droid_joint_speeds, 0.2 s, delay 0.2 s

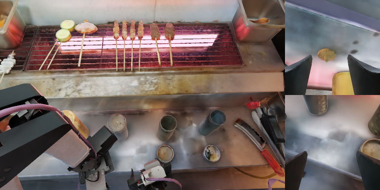R joints 95 134 27 52 65 51, 118 -7 59, 88 33 -34, 35 -94 0, 87. L joints -44 116 23 3 0 115, 165 178 17, 0 1 -100, -36 93 1, 62. Camera 59 9 708, 46 -2 -89, -2 -100 1

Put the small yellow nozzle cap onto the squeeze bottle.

[0.00, 0.00, 0.00, 0.00, 0.00, 0.00, 0.00, -0.03, 0.00, -0.03, 0.04, 0.00, -0.03, 0.29]
